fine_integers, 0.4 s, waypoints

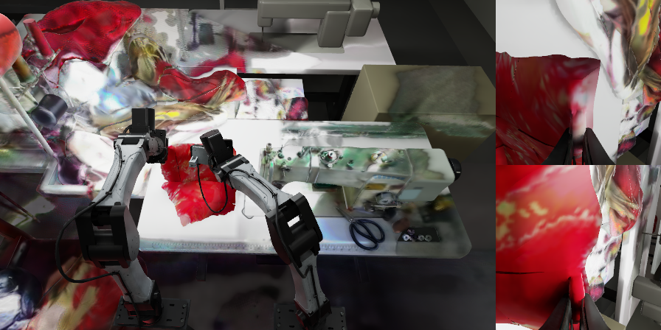R 486 60 175, 79 12 -60, 60 3 80, 9. L 468 252 195, 59 0 -81, 81 -2 59, 9. Camera -120 -45 984, 56 2 -83, 4 -100 1
48590,6035,17484,16182,17714,9330,872,46762,25180,19543,18795,18437,6079,881

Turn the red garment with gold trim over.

49388,5741,28909,13812,15500,11327,0,49019,25499,29600,16337,16389,8860,0
